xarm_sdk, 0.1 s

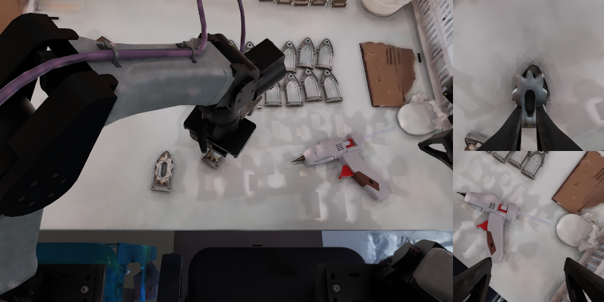R 224 -353 148, 38 31 -87, 62 -78 -1, 69. L 245 -8 30, -1 1 -100, -52 -85 0, 13. Camera -14 9 663, 37 -5 -93, 0 -100 5
right.set_servo_cartesian([223.6, -352.6, 148.0, -179.4, -29.7, 38.2])
right.set_gripper_position(654)
left.set_servo_cartesian([244.9, -8.0, 29.6, 179.9, 0.7, -31.6])
left.set_gripper_position(122)

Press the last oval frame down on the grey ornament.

right.set_servo_cartesian([223.4, -352.5, 147.9, -179.3, -29.6, 38.1])
right.set_gripper_position(658)
left.set_servo_cartesian([240.6, 1.8, 84.8, 180.2, -2.2, -29.3])
left.set_gripper_position(472)
